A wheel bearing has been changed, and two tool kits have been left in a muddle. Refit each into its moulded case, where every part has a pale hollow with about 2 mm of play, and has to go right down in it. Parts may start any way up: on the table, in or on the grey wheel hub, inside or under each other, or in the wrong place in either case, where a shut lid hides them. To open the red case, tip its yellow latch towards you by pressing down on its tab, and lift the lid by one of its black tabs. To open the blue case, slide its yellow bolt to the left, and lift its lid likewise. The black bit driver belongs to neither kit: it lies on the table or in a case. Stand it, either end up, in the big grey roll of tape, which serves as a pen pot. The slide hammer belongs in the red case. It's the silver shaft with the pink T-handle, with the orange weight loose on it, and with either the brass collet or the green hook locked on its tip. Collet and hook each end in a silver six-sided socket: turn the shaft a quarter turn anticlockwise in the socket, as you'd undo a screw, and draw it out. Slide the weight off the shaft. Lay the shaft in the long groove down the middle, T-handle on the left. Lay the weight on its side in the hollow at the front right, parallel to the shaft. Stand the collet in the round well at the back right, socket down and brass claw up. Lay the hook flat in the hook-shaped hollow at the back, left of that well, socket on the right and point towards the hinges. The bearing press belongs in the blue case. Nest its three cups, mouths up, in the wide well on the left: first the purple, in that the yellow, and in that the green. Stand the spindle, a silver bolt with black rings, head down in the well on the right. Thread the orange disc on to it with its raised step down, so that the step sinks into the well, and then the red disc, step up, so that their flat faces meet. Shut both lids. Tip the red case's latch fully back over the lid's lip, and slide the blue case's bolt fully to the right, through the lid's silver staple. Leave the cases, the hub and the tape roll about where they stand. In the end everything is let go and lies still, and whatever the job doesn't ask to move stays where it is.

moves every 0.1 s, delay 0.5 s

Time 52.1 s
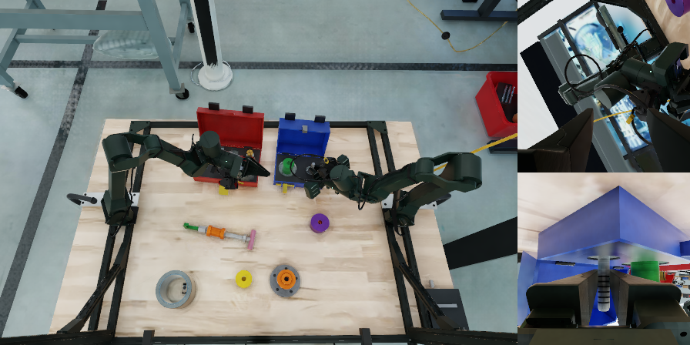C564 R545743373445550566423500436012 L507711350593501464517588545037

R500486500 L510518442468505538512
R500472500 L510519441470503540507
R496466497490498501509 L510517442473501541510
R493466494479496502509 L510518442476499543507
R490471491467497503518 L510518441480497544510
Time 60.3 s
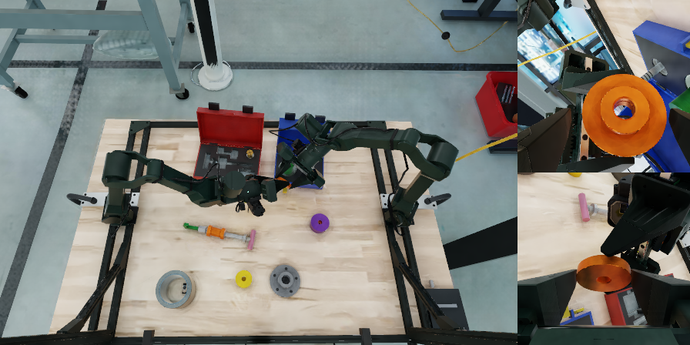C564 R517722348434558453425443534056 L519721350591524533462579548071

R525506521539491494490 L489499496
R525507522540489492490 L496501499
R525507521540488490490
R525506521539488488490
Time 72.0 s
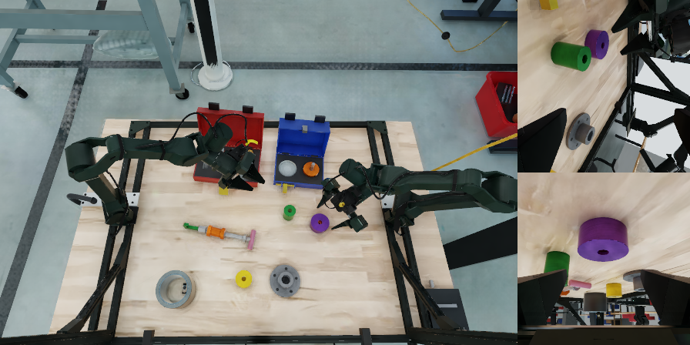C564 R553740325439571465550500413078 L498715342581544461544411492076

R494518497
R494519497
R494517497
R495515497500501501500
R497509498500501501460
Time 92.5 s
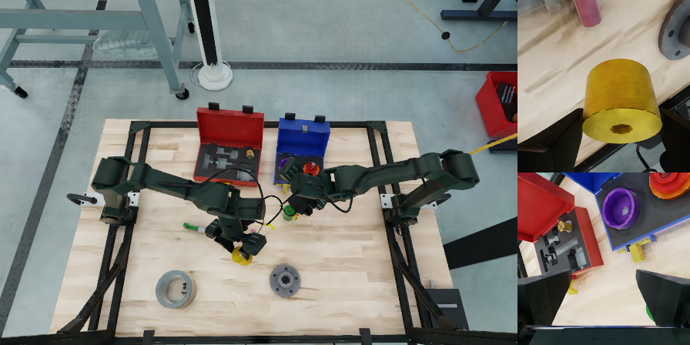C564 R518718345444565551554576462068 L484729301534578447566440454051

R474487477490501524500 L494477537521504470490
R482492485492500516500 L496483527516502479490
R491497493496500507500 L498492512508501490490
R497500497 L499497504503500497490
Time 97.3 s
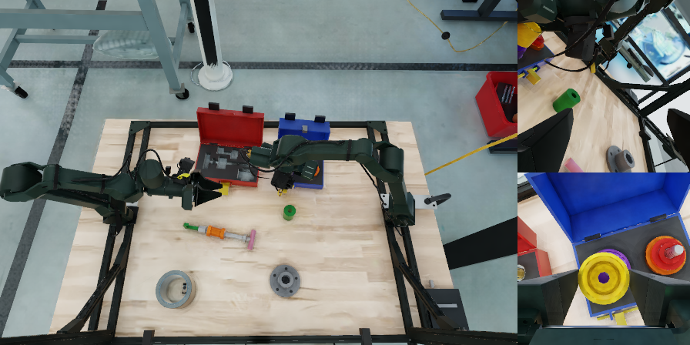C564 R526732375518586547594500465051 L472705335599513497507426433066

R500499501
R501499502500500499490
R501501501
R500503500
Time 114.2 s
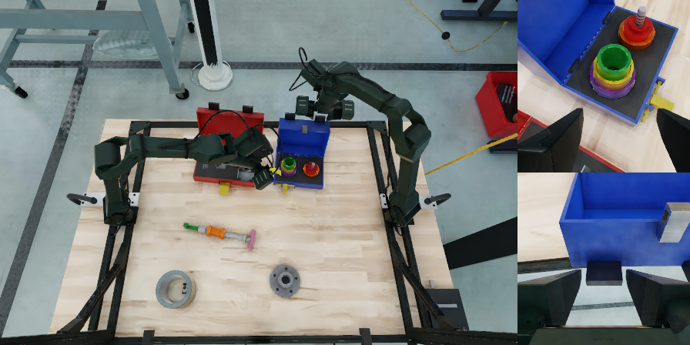C564 R552720409502598517400500510041 L508723367562574525537500407052

R500500500500500500494
R500500500500500500494
R500500500500500500504
hold
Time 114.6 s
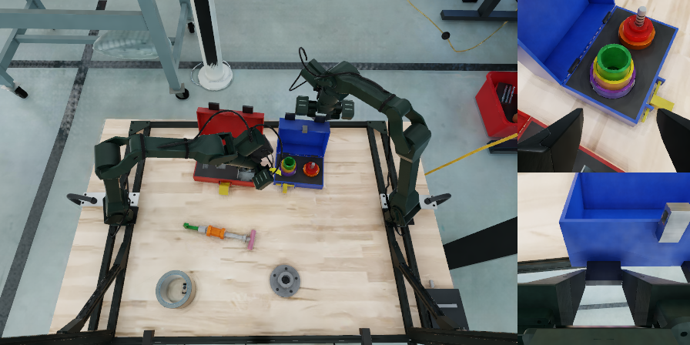C564 R552720409502599517400500509036 L508723367562574525537500407052

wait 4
R499493491504500499500
R498486482508500499500
R498483475510500499500
R497484473510500500500
R497487471510500499500
R497490470511501499500
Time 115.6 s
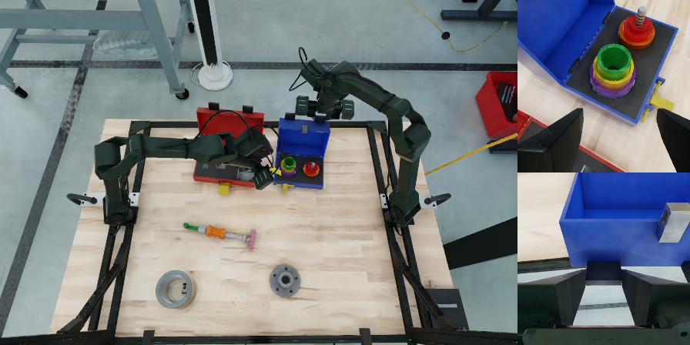C564 R552720408502598519400500509036 L508723367562574525537500407052

R496493469511501500500
R497496468511500500500
R497499468510500499500
R496501469510500499500
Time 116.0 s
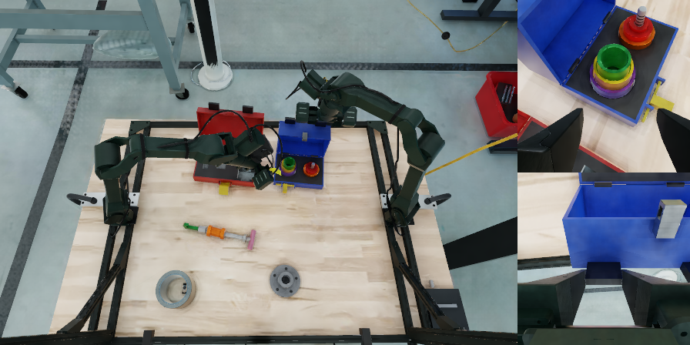C564 R551714398504595532400501509036 L508723367562574525537500407052

R496505469510500499500
R496508468510500499500
R496511469510500499500
R496513470510500499500
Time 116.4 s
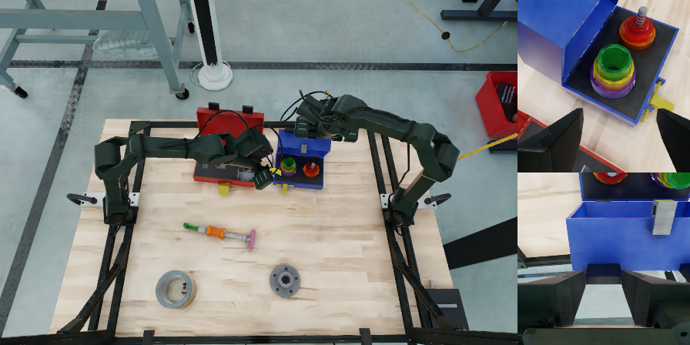C564 R549712384505587548400501510036 L508723367562574525537500407052

R497516473510500499500
R497518474510500499500
R497522475510500499500
R497524477510500499500
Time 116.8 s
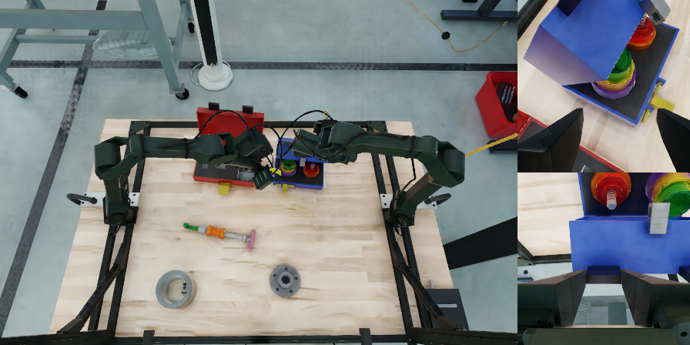C564 R548714373506580560401500510036 L508723367562574525537500407052

R498523481509500499500
R498521486508500499500
R498517490506500500500
R499514493505501500500
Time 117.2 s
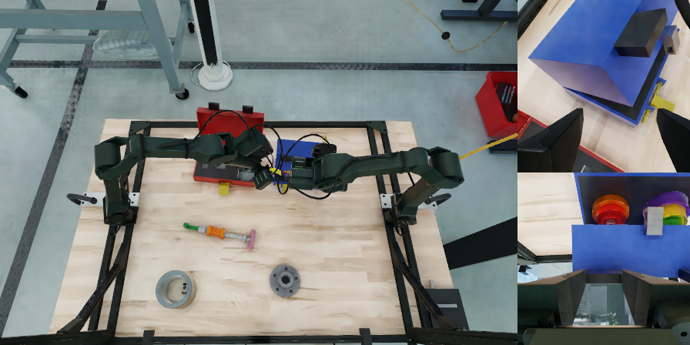C564 R547721362507570571400501509036 L508723367562574525537500407052

R499513494504501500500
R499513495504500499500
R500508497
R501503499
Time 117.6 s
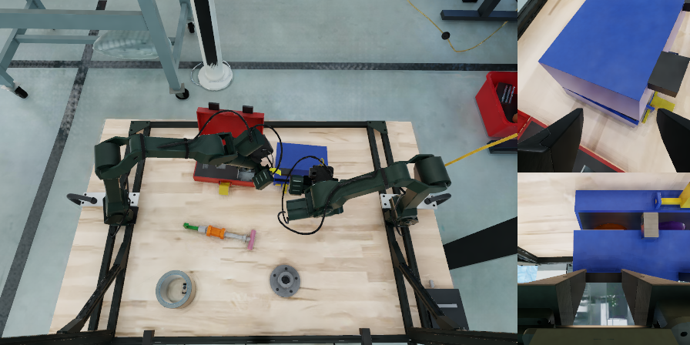C564 R546729356507561579400500509036 L508723367562574525537500407052

R500500500500500501516
R500500500500500500516
R500500500501500500512
hold
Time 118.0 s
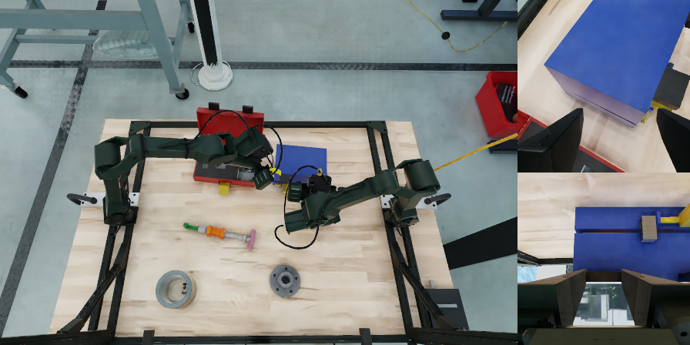C564 R546733354508557581400500509036 L508723367562574525537500407052

hold
hold
hold
hold
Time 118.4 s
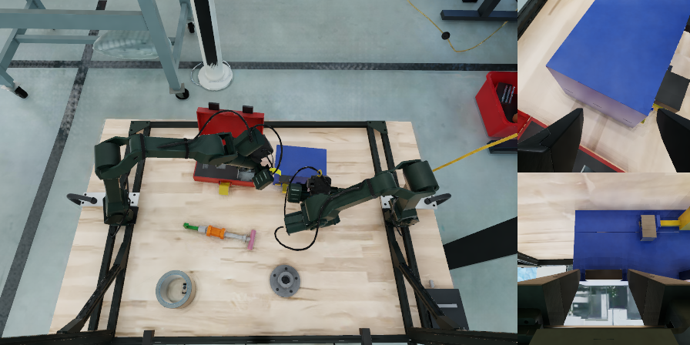C564 R546733354508557582400500509051 L508723367562574525537500407052

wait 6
R499493490 L490499496500501501500
R498486479499500500500 L480498493500502501500
R476497481490501500494 L465497487500503503500
R456513489482502500494 L455496483499504504500
R447523497479500502489 L449495480499504504500
R447524500479498503492 L447495479499504504500
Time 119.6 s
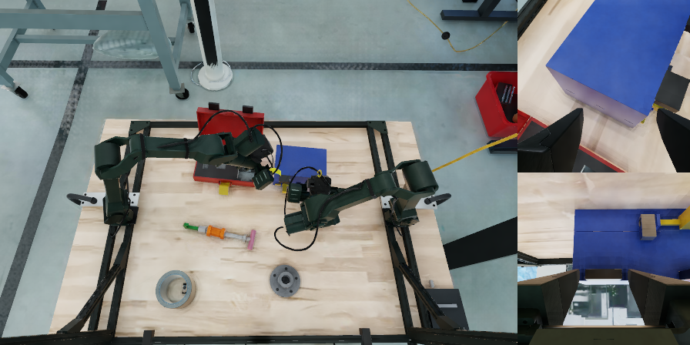C564 R546733353508557582400500509051 L507723366562575525537500407052

R461518501485498503493 L451495480499504504500
R474512501490498503500 L455495482499504504500
R489506500496499501500 L468497487499503503500
R496502500 L479498492
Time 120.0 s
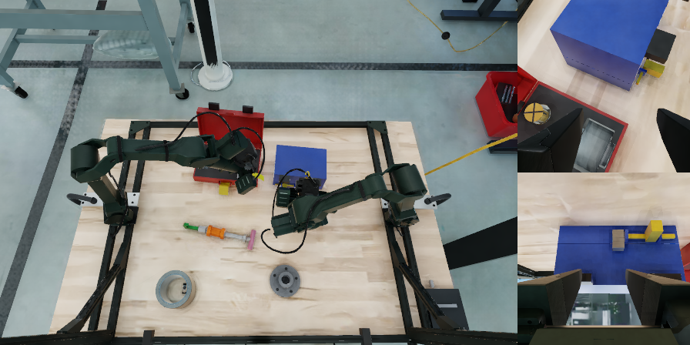C564 R530737347508574567401501511041 L488721358559578520531500405052

L491499497
L497499499
hold
hold
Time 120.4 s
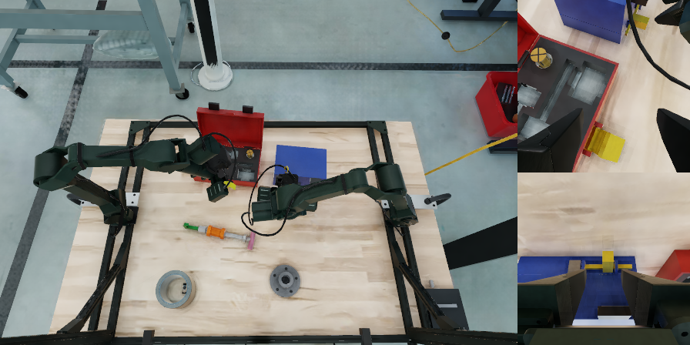C564 R521742348505582557400500509036 L473719352557581517527501404052

hold
hold
hold
hold
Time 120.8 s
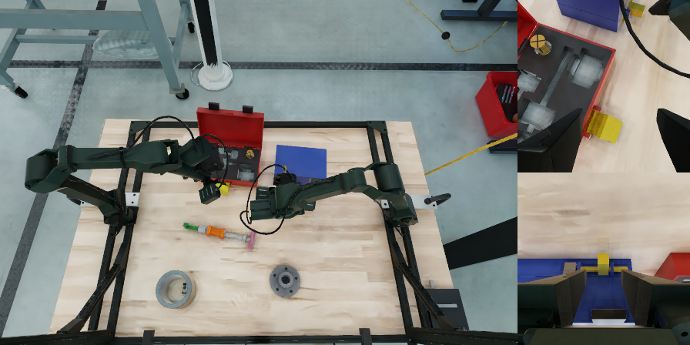C564 R521742348506582557400500509036 L471719352556581516527501404052

R501508505
R501515510
R501518513
R500517512
R500510507501500501463
R501504502501500501463
R500500500500500500477
R500500500500500500487
R500499500500500500487
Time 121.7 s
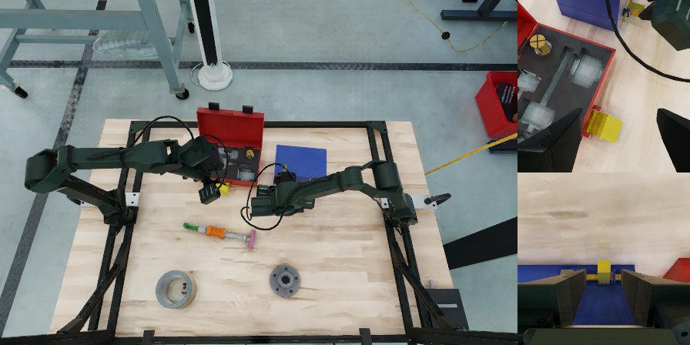C564 R521748352506582557400500509036 L471719352556581516527501404052

R500500499500500500487
hold
hold
R505500499
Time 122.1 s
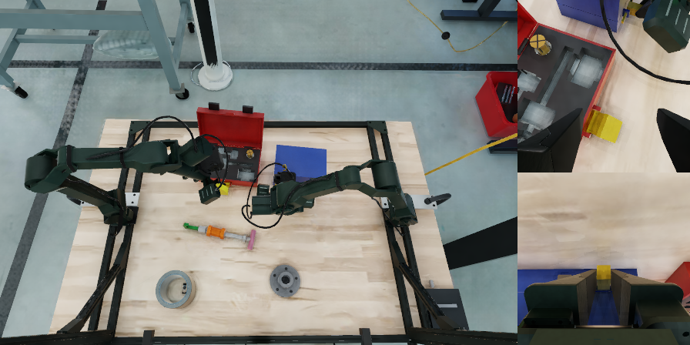C564 R521749353505582558400500509014 L471719352556581516527501404052

R511500498
R515500498
R515500498
R509500499
R503500499
R500499500499500500517
R500499500499500500517
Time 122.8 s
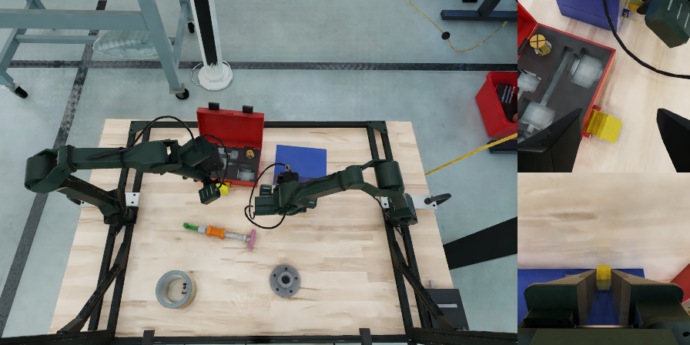C564 R526749352505582558400500509014 L471719352556581516527501404052

R500499500500500500514
hold
hold
hold
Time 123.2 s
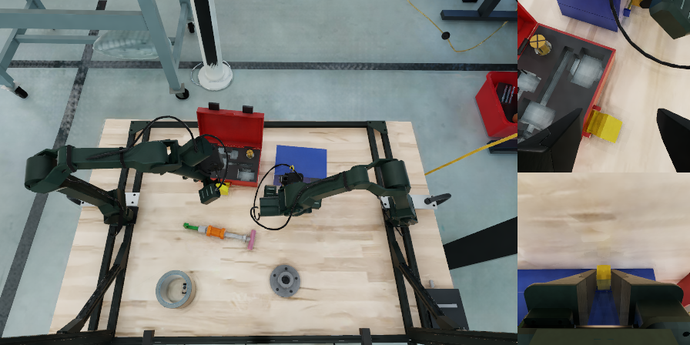C564 R527749352505582558400500509015 L471719352556581516527501404052

hold
R499489491500499500500 L502498498494490499500
R498478483499498499500 L504496496488480497500
R489480480497479489500 L507494495483469495495
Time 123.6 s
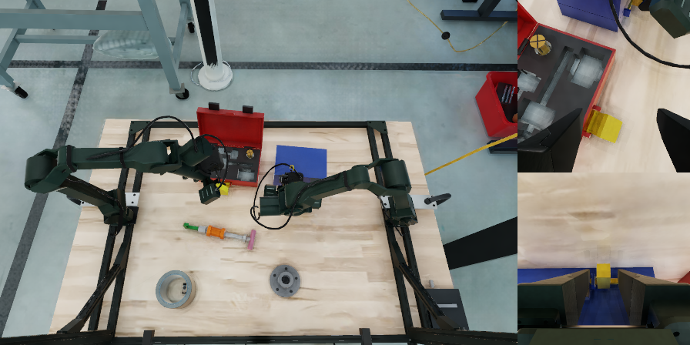C564 R527749352505582557400499509029 L471719352556581516527501404052

R481487480495461480500 L508492494480463493495
R477494482495450475500 L508492493479460491494
R477498484496449476500 L508492493479460490500
R477500485498449477500 L508492493480461489495
R477499485499449479500 L508492493480462488500
R478499485501448480500 L506494495485470491500
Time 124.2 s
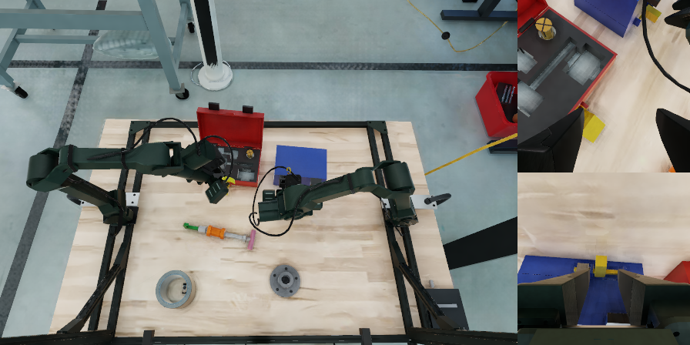C564 R523742345502583555403513482029 L473716349555581521560480422048

R478499485502448480500 L504496496489479493500
R477499485504448482500 L502498498495490497500
R477499484505447483500 L500500500498497499500
R478499485506447484500 L500500501
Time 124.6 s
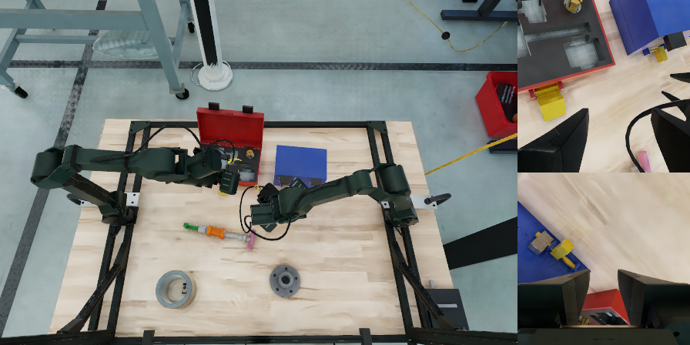C564 R514741339492588548446537424029 L476713346553580529585454473042

R478500485507447485500
R478499485509447487500
R478499485511447488500
R478499485512447489500
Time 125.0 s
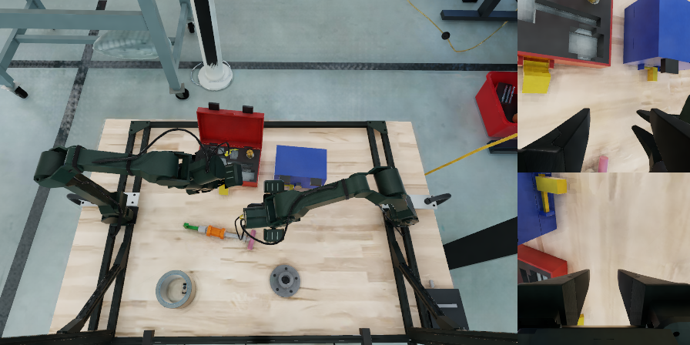C564 R506741333483590540520543412029 L477712345552580531585447494042

R477498486513447490500
R478498486515447491500
R478498485516447492500
R478499484517448494500
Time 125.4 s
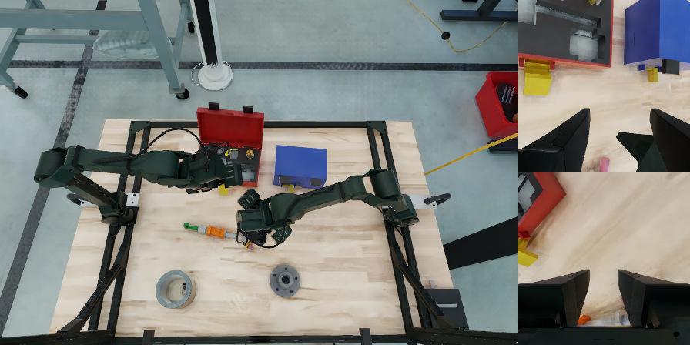C564 R497741327473591532581540456029 L477712346552580531585448494042

R478498486518448495500
R478499486520448496500
R478498485521448497500
R482498488518459499500
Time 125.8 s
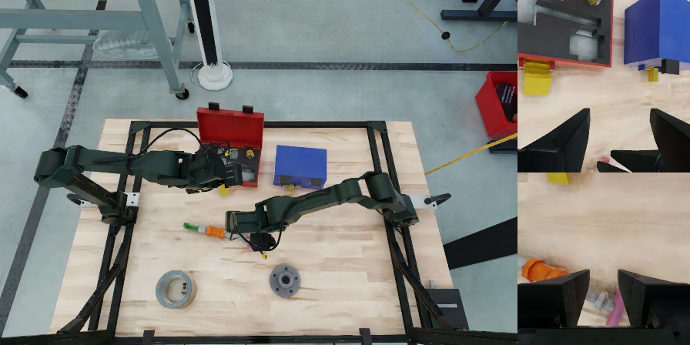C564 R488741321464590524591529530029 L477712346552580531585448494042

R487499491513469500500
R494500495507485500500
R498500498502495500500
hold
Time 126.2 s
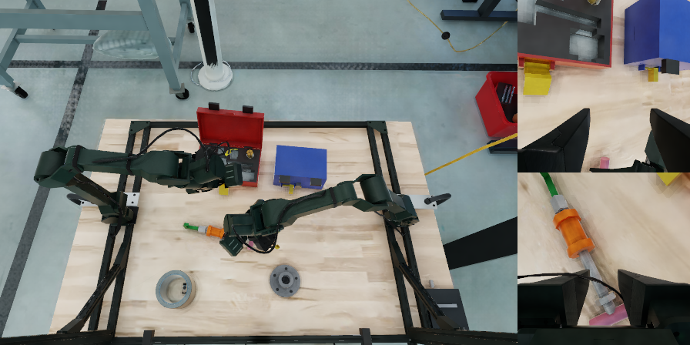C564 R479741316455588515546509588029 L477712346552580531585448494042

hold
hold
R498508501
R496515502
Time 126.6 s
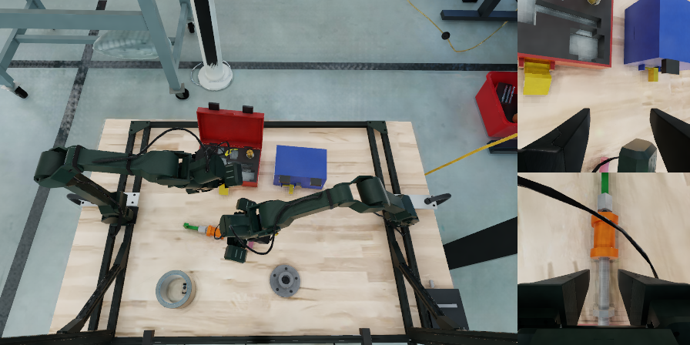C564 R476741313451587510520499598029 L477712346552580531585448494042

R495519502
R495519501
R495518501
R496516500
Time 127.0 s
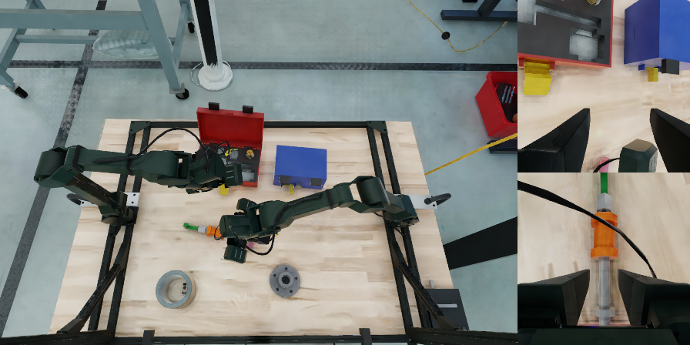C564 R475741313451587511520499598029 L477712346552580531585448494042

R498509501500500500470
R499503500500500500470
R500500499500500500483
R500500499500499500487
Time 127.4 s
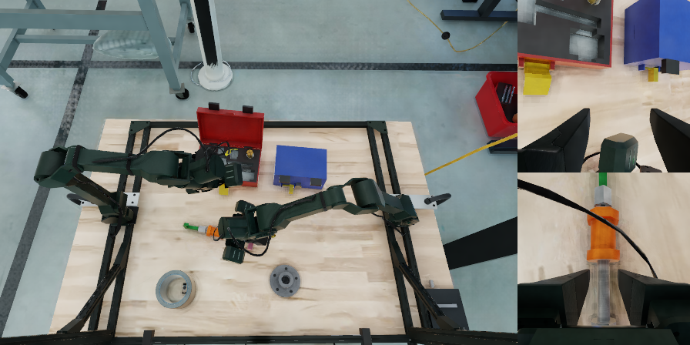C564 R474749314452587511520500598029 L477712346552580531585448494042

R499500500500500500487
R500500499500500500487
R500492500 L508501499497493497500
R501484500 L516502497494486494500
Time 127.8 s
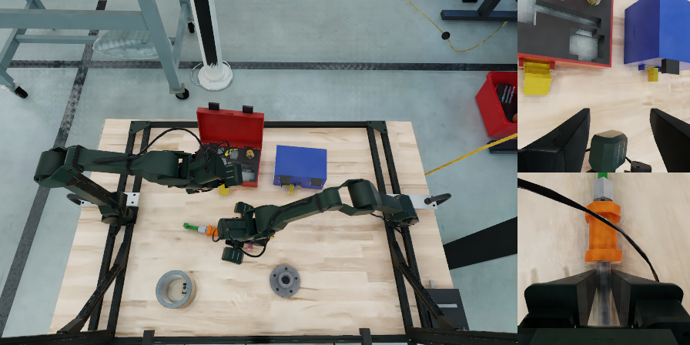C564 R473751314452587510520500598014 L477712346552580531585448494042

R508479504494506507490 L524504495490480491500
R515478506488513515490 L528505495488476490500
R523479510481520522490 L524504496490481492500
R527479512477522526490 L516502497493487494500
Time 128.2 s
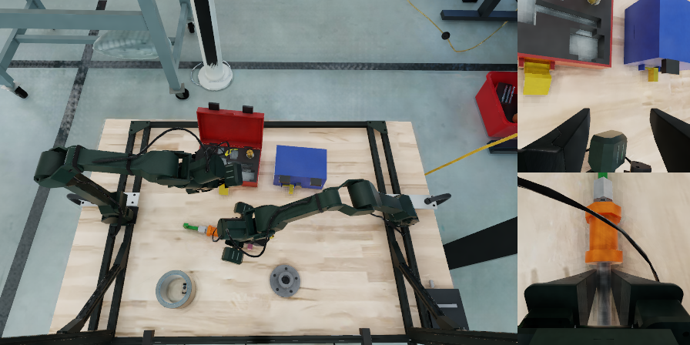C564 R473751314452587511520499598014 L479712345552579532584446500042

R530479514474521527490 L507501499497495498500
R530478514473519527490 L503501500
R530478513471517527490
R530478514470515527490
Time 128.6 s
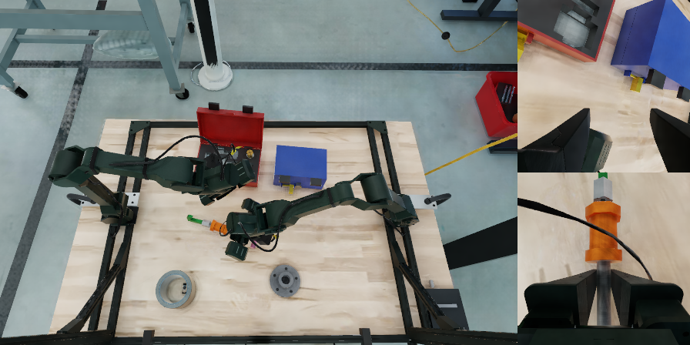C564 R480743317437577507537522590014 L489714344551578536573438530042

R531477514470512527490
R532478514470510527490
R525481511476507521490
R519485508482504516490
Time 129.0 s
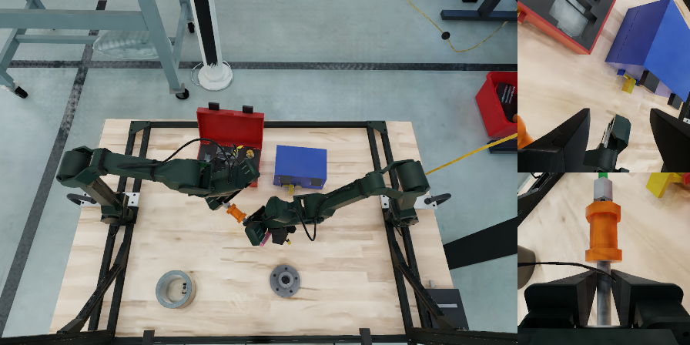C564 R492734323414551504543567561014 L490714344551578536571438533042

R509492504492502508490
R503497501498500503490
hold
R499498499
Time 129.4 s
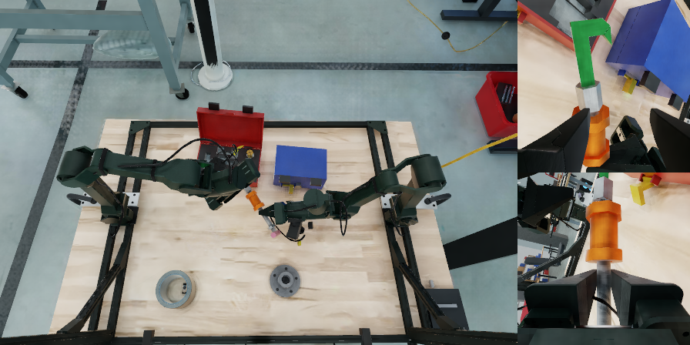C564 R502727328403525504525593527014 L490715344551578536571438533042

R499497500
R500497500
hold
hold
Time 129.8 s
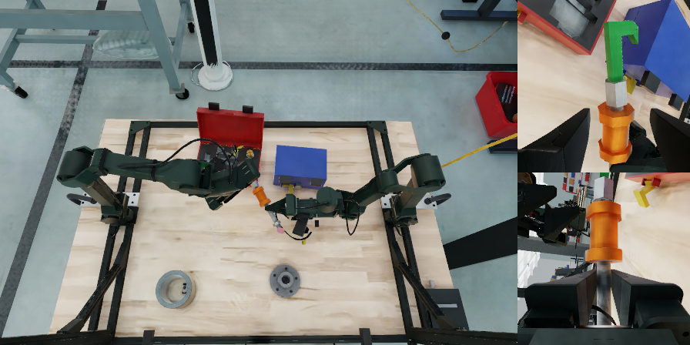C564 R504726329402519504520596521014 L490715344551578536571438533042

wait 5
L504507503500498494500
L507514506501496488500
L510517508501497490500
L511515508500498494500
L511513508
L510513507
L506507504500500500460
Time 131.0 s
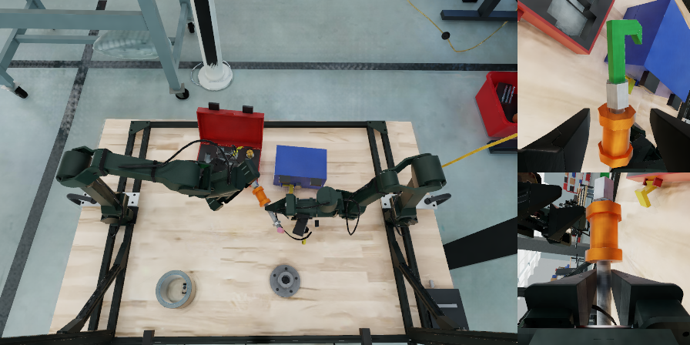C564 R504725329402519504519596521014 L491717345556574538566433534042

L502502501501500500460
L501499500501500499471
L500500500500500500481
L500500500500500500481
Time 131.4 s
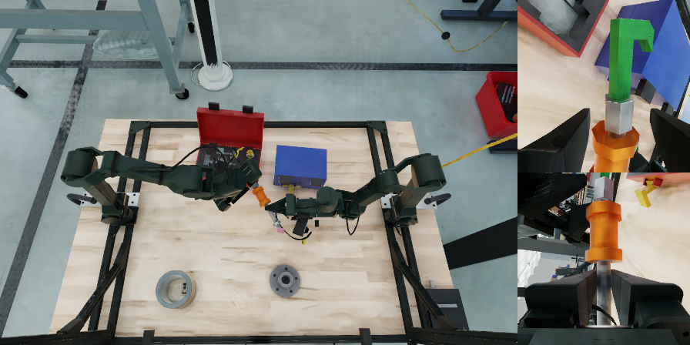C564 R504725329402519504519596521014 L496723348559571539561429535035

L500500500500500500481
hold
hold
R499501500504502492490 L499500500501502501490
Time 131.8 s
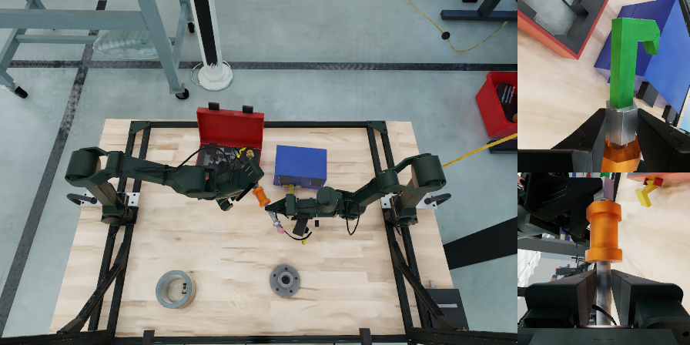C564 R504725328402519504519596521014 L496724348559570540561429535020

R499502500509503483490 L499499500503503502490
R499500500512503478490 L499499500504503502490
R501502500513503475490 L500499499504503502490
R501502500514503474490 L500499500502502502490
R501502501514503474490
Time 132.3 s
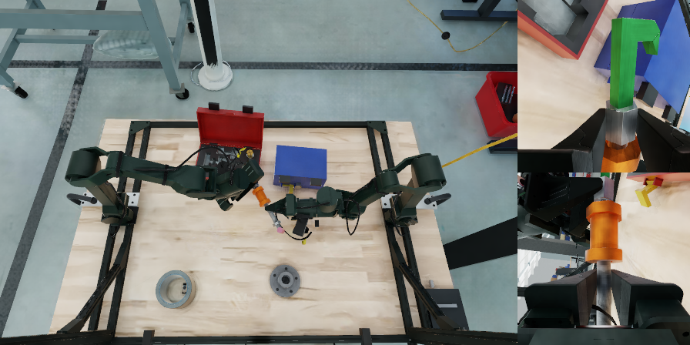C564 R504725328402521504522595522014 L496724348559570540561429535020

R501502501514503474490
R501501501514503474490
R501501501514503474490
R502501501514503474490
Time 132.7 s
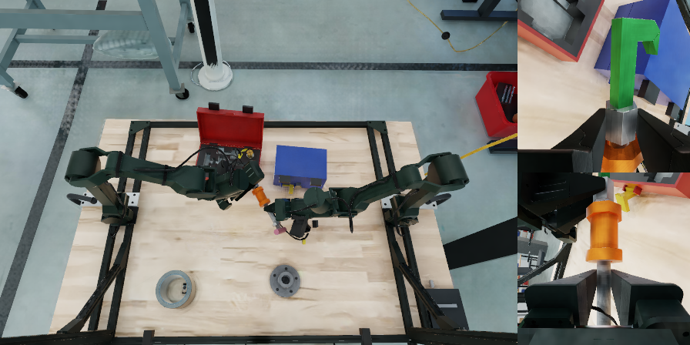C564 R504726328415551514552577537014 L496723348559570540565430528020

R502501501514503474490
R502501501514503475490
R503501501514503475490
R503501501514503474490
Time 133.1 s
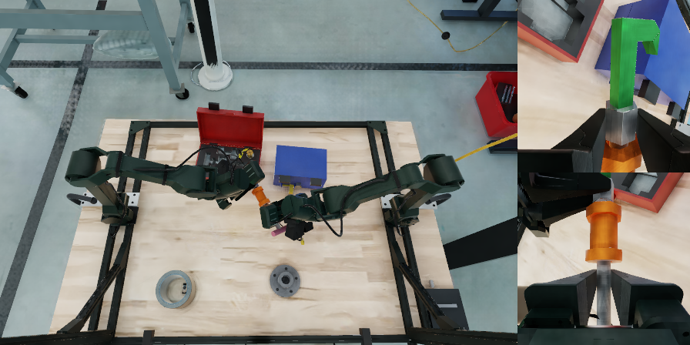C564 R504726329438573530576545547014 L496723348558571540565430529020

R502500501512503478490
R502500501510502482490
R501500500506501490490
R500500500502500496490
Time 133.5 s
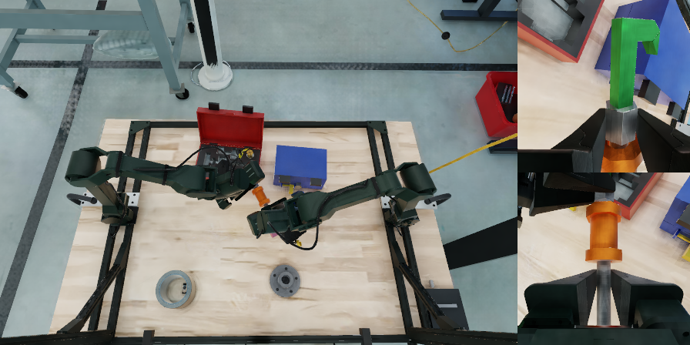C564 R505726329467582547587506550014 L496723348558571540565430529020

L498499504
L495500508
L494499511
L494499511
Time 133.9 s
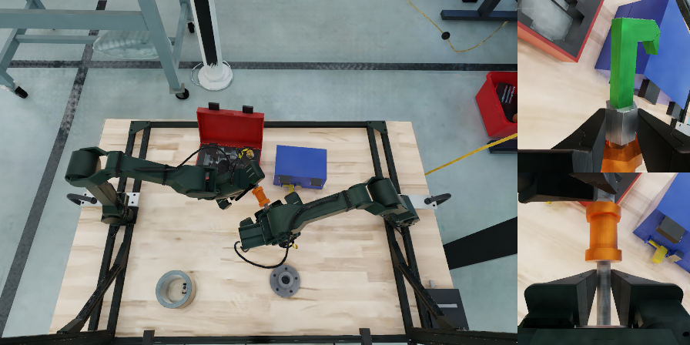C564 R506726329489580559586477546014 L496723348558571540565430529020

L493499512
L493499511
L496500507
L499501502
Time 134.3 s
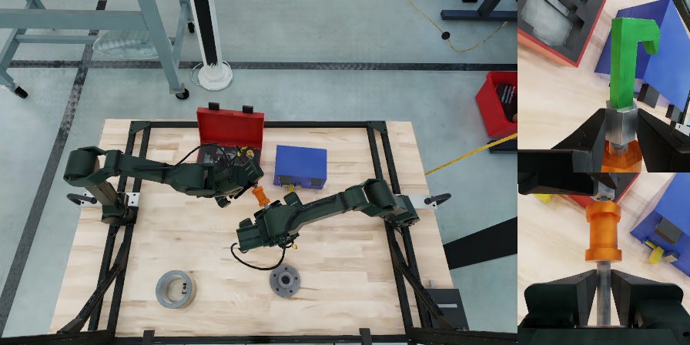C564 R506726329489580559586477546014 L494723351559571540565430529020

hold
hold
hold
L494507512495492502490
